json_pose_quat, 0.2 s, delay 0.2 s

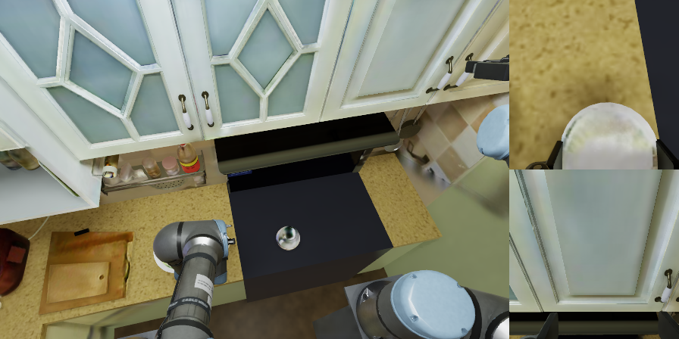R 377 -526 1195, 84 2 -55, 1 -100 -1, 88. L 499 100 88, 36 -3 -93, -9 -100 0, 79. Camera -2 26 1561, 52 -11 -85, -20 -98 0
{"right": {"position": [0.377, -0.526, 1.195], "rotation": [0.009, -0.880, -0.002, -0.476], "gripper": 0.088}, "left": {"position": [0.499, 0.100, 0.088], "rotation": [0.008, 0.982, -0.042, 0.186], "gripper": 0.079}}

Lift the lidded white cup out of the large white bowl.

{"left": {"position": [0.496, 0.101, 0.058], "rotation": [0.008, 0.982, -0.042, 0.184], "gripper": 0.038}}
